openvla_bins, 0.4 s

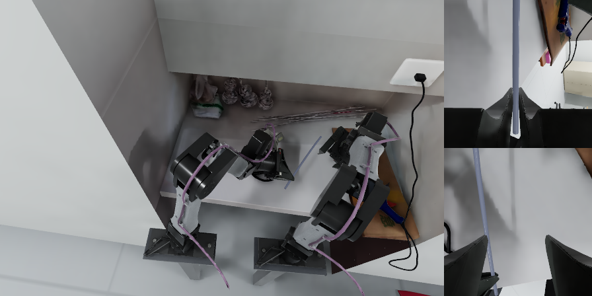R 371 34 911, 4 6 100, 74 67 -6, 65. L 241 101 921, 89 17 41, 44 -18 -88, 6. Camera 896, 2 -54 -84

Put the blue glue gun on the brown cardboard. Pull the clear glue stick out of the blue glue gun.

106 126 144 130 120 131 194 128 128 128 128 128 128 0
